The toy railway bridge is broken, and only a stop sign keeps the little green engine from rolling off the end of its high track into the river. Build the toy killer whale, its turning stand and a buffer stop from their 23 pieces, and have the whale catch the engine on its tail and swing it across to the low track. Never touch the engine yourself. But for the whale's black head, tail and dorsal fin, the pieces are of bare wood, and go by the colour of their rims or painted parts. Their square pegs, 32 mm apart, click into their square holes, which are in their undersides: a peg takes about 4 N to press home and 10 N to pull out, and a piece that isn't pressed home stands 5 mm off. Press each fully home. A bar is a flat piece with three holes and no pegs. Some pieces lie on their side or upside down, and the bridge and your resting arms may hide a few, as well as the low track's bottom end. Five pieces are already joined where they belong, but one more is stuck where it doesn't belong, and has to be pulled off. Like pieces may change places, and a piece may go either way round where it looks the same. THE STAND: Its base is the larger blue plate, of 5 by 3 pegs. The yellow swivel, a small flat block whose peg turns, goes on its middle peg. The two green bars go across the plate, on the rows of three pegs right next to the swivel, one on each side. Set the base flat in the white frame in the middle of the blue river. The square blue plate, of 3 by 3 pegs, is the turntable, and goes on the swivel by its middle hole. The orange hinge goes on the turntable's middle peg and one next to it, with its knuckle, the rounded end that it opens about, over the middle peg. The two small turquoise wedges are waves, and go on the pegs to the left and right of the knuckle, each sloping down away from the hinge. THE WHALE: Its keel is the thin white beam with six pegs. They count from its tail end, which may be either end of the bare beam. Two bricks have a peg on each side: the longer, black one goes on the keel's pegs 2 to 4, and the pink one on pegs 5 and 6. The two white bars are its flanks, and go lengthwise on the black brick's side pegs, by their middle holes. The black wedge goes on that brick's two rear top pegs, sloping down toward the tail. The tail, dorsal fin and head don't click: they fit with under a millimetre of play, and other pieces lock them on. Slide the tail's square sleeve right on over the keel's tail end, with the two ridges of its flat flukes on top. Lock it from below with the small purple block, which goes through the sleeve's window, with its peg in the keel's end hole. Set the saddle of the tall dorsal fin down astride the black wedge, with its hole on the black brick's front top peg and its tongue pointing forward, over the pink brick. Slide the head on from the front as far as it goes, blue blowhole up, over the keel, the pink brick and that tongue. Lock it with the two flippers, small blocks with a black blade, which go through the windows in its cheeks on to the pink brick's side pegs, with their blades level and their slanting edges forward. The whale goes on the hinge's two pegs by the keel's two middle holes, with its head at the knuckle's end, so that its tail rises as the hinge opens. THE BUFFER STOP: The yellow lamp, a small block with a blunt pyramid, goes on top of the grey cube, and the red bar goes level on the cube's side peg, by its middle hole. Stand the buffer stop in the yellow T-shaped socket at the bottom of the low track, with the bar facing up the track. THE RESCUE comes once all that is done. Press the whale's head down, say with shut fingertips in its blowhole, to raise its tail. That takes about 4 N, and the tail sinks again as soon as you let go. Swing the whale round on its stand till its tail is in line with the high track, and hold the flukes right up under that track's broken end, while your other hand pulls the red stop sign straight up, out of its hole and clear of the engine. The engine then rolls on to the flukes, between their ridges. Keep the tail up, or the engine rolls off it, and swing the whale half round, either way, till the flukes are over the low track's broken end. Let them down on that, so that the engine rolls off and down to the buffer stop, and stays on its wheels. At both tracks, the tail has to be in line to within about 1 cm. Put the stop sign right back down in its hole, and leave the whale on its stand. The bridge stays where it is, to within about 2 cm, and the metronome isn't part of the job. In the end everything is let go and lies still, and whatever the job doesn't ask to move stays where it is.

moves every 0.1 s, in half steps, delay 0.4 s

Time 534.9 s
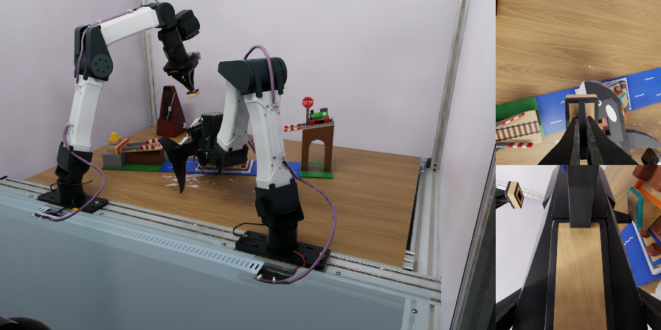C521 R460591544463512592530595500063 L452561582526592530594482472005

R513452510519508513490 L511520508508486491496
R506460506516504510490 L510496518511490489496
R501470501513502507490 L507478515513494487496
R499480499507500504490 L504466513513496487496
R497490497 L500462508513498490496
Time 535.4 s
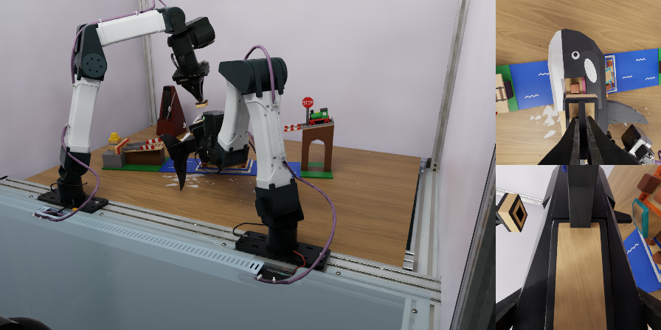C521 R462588546466507594527596503063 L462566562523594526596482481005

R497496497 L497464506510498493496
R496500499 L496468504508498494496
L496470504508498494496
R496502499 L497474503506500494496
L500482503
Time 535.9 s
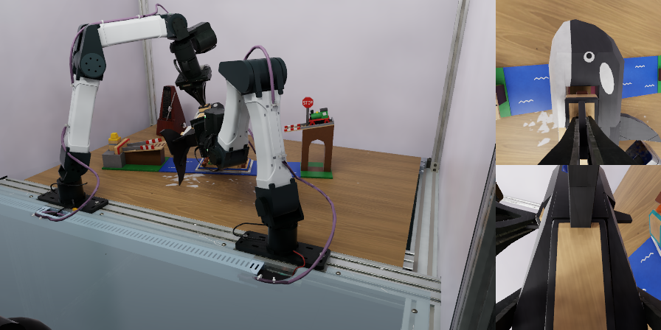C521 R463584546468500595523597508063 L463569564525593528596479484005

L503490503
L506498503
L504500501
L504502501
L503504500
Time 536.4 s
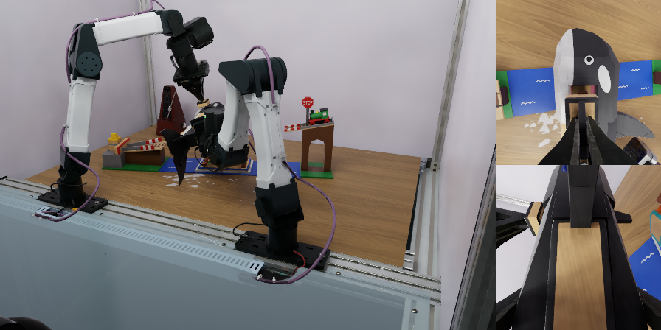C521 R463584546468500595523597508063 L462565564526591532596478484005

L503504500
L503508500
L503508500
L503508500
L501508499
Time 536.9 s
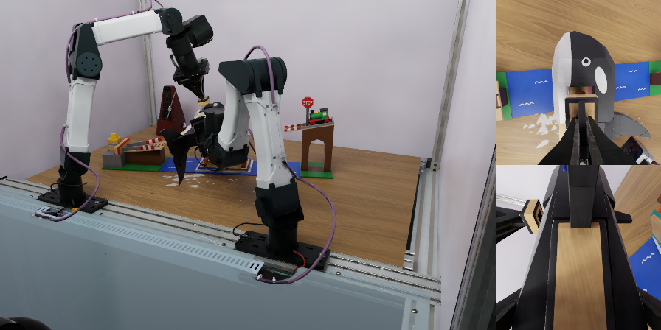C521 R463584546468500595523597508063 L463564565528591532596477483005

L503508500
L503508500
L503508500
L501506499
L501506499
L500504500
hold
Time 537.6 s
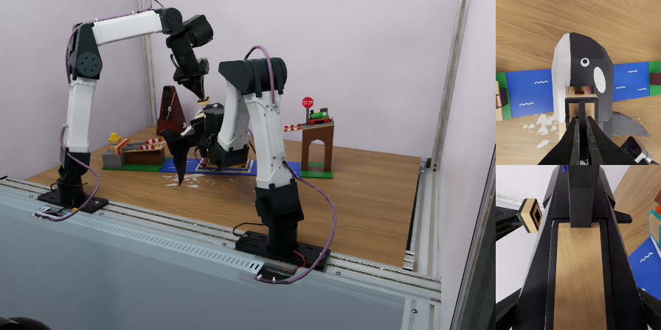C521 R463584546468500595523597507063 L463564565528591532596477483005

hold
L500506500
L501508501
L501510501
L500514503
L499518501
L499520501
L497520503499498504496
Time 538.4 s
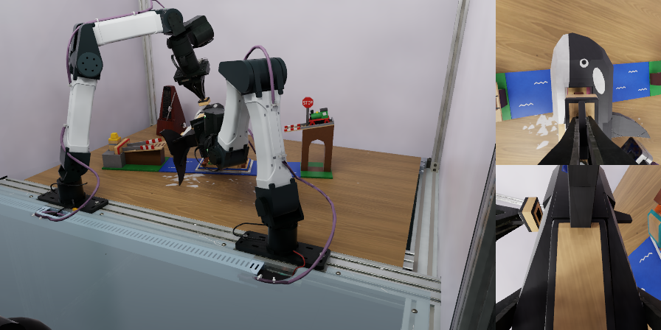C521 R463584546468501595523597507063 L463564565527591532596477483005

L497518503
L497518503
L496520504
L496518504
L494516503
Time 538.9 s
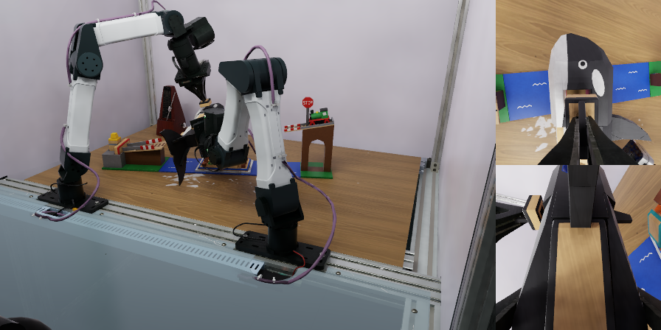C521 R463584546468501595523597507063 L464565565528590532596477483005

L494514503
L493512502
L493510502
L493512502
L493510502
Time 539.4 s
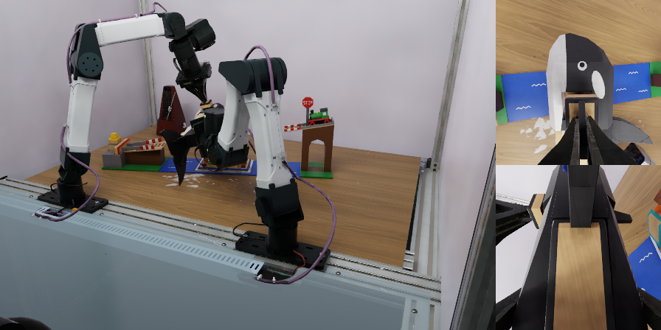C521 R463584546468501595523597507063 L464566566528590532596477483005

L494506503
L496502504
L496498504
L497500503
L497500503
L497498503
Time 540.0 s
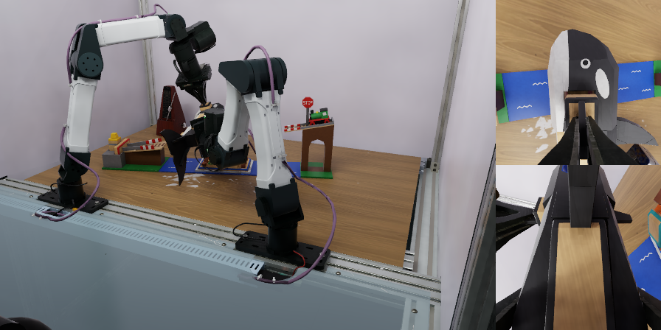C521 R463584546468501595523597507063 L464568565527591532596478483005

hold
hold
hold
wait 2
L500504500499500501496
L503508500
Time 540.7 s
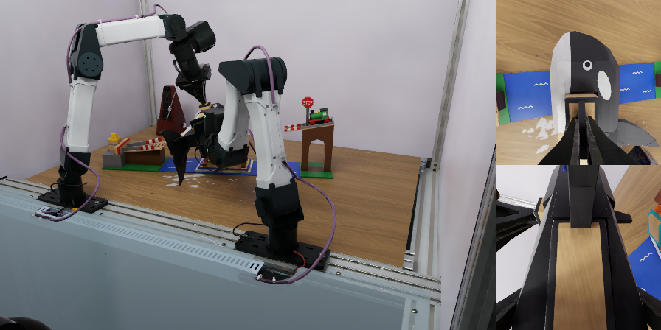C521 R463584546468501595523597507063 L464568566526591532596478483005

L503512500497500503496
L504516501
L501512501
L501508501
L500506500
L500506500
L500506500
L501504501
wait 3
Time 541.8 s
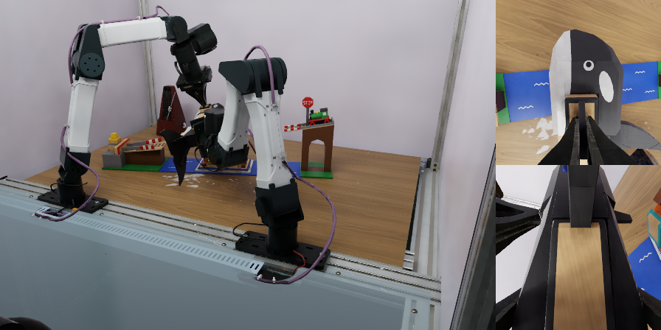C521 R463584546468501595524597507063 L464570566525592531596479484005

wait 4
L501506499
L504510499
L504512496
R501494499 L506512494501500496496
R494454497517496508490 L504522490497500500496
R486410495531494517490 L500528486493500504496
R483370489546490522490 L497524480492502509496
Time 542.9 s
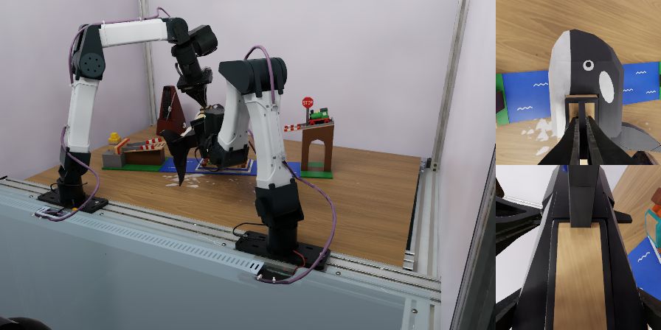C521 R463585547468502595524597506063 L464571566525592531597479484005

R483346483553490526490 L495530479490502513495
R483342483555490526490 L493530479485502510496
R483336480557490528490 L491532480479504507496
R483336480557490528490 L494530483478504512496
R483334480557490528490 L496526487476504516496
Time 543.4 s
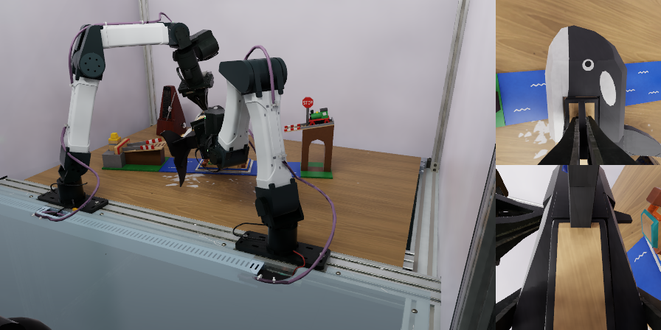C521 R464586547468503595525597505063 L465574567525592530596479484005

R484334482558490529490 L496526487475506514496
R483334480558490529490 L493526487475504509496
R480334480558490526490 L488526483485500507496
R479332479561488526490 L486524478493498507496
R489412486533494512490 L488500483508496500496
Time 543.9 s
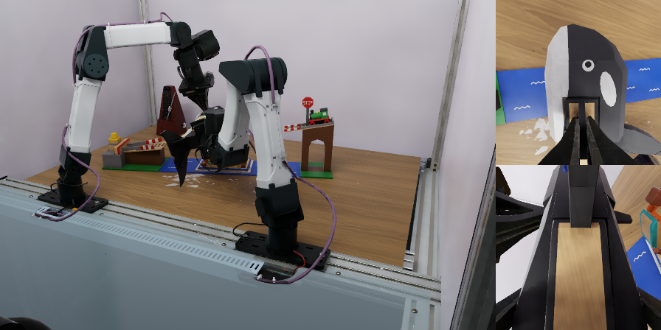C521 R464586547468503595525597505063 L465574567524594526597480483005

R500492494506500500490 L494476489518494493496
R503492497506502503490 L497472489518496493496
R507496498506502506490 L501474496513496496496
R508502500504502507490 L503482497508498497496
R510504498503502506490 L504486496506498497496
